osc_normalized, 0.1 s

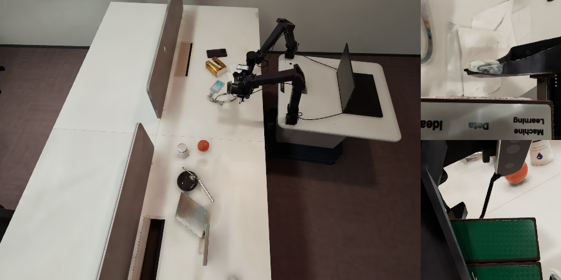R 358 188 168, 27 95 -17, 89 -31 -33, 87. L 357 192 171, 14 -75 -64, 8 -64 76, 57. Camera 421 1155 1258, 6 -45 -89, -99 -14 0

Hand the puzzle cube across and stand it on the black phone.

[0.001, -0.003, -0.001, 0.000, -0.007, -0.001, -0.05, -0.003, -0.001, 0.000, -0.002, 0.004, -0.002, 0.62]
